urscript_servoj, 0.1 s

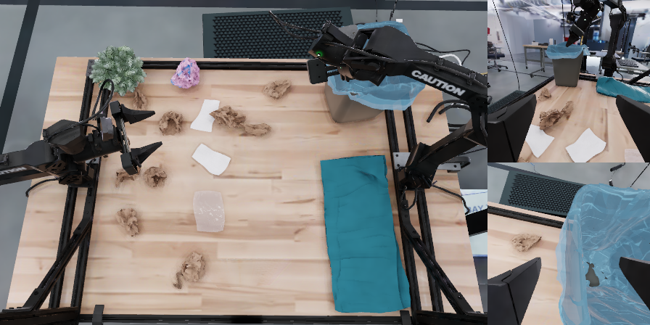R joints -26 86 86 -73 32 46, 221 -226 250, 58 -3 -81, 16 -97 15, 80. L joints 14 -1 1 0 -5 -3, 66 226 198, 31 -95 0, -95 -31 5, 80. Camera -298 11 1019, 32 0 -95, 1 -100 1
servoj([-0.4507, 1.5016, 1.5009, -1.2790, 0.5530, 0.8033]) # right
rq_move(0) # right
servoj([0.2414, -0.0117, 0.0211, -0.0014, -0.0900, -0.0590]) # left
rq_move(0) # left

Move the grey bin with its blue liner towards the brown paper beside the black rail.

servoj([-0.4691, 1.4864, 1.4384, -1.2183, 0.5445, 0.7783]) # right
